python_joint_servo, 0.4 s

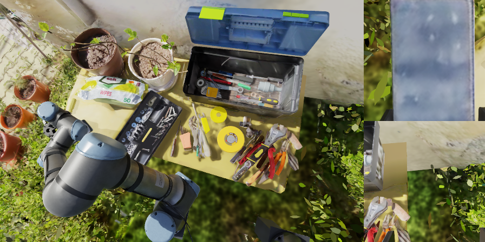R joints -71 -54 -111 -77 82 16, 379 -315 424, 49 1 -87, 1 -100 0, 88. L joints -18 -121 -103 -42 98 -67, 277 821 2, -12 11 -99, 66 75 0, 87. Camera 255 134 1118, 17 16 -97, 25 -96 -11
right.servo_j([-1.244, -0.941, -1.945, -1.343, 1.424, 0.273])
right.gripper.move(0.088)
left.servo_j([-0.306, -2.109, -1.796, -0.740, 1.715, -1.162])
left.gripper.move(0.087)

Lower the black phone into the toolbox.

left.servo_j([-0.310, -2.080, -1.788, -0.785, 1.714, -1.163])
left.gripper.move(0.036)
